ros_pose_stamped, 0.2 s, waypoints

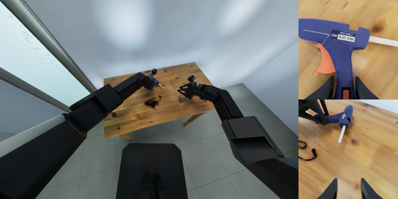R 596 -185 87, 51 68 -52, 80 -60 -1, 29. L 659 17 41, 38 -32 -87, -64 -76 0, 27. Base. Camera 218 25 585, 51 1 -86, 1 -100 0
right_pose: {position: {x: 0.5961, y: -0.1846, z: 0.0868}, orientation: {x: -0.781, y: -0.386, z: -0.439, w: 0.222}}
right_gripper: {position: 0.0291}
left_pose: {position: {x: 0.6594, y: 0.0167, z: 0.0406}, orientation: {x: 0.908, y: -0.331, z: 0.241, w: 0.090}}
left_gripper: {position: 0.0275}
base: {forward: 0.0000, left: 0.0000, turn_left: 0.000}

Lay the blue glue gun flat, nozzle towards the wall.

right_pose: {position: {x: 0.5962, y: -0.1844, z: 0.0866}, orientation: {x: -0.777, y: -0.390, z: -0.441, w: 0.223}}
right_gripper: {position: 0.0304}
left_pose: {position: {x: 0.6500, y: -0.0053, z: 0.0488}, orientation: {x: 0.852, y: -0.448, z: 0.237, w: 0.127}}
left_gripper: {position: 0.0000}
base: {forward: 0.0000, left: 0.0000, turn_left: 0.001}
